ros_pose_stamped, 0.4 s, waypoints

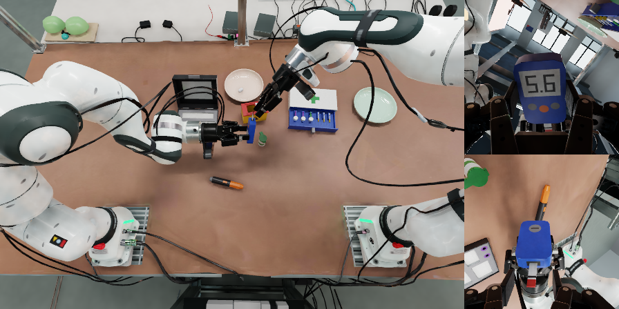R 382 -45 268, -49 61 -63, -80 -3 60, 50. L 331 -7 197, -2 -100 0, 86 -2 -50, 56. Camera -11 32 940, 33 2 -95, -1 -100 -3
right_pose: {position: {x: 0.3821, y: -0.0449, z: 0.2683}, orientation: {x: -0.572, y: 0.697, z: 0.432, w: 0.004}}
right_gripper: {position: 0.0497}
left_pose: {position: {x: 0.3307, y: -0.0072, z: 0.1974}, orientation: {x: 0.359, y: 0.610, z: -0.616, w: 0.346}}
left_gripper: {position: 0.0563}

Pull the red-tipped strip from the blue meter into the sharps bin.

right_pose: {position: {x: 0.3855, y: -0.0358, z: 0.2656}, orientation: {x: -0.573, y: 0.688, z: 0.445, w: 0.010}}
left_pose: {position: {x: 0.3306, y: -0.0071, z: 0.1979}, orientation: {x: 0.359, y: 0.610, z: -0.616, w: 0.347}}
left_gripper: {position: 0.0137}
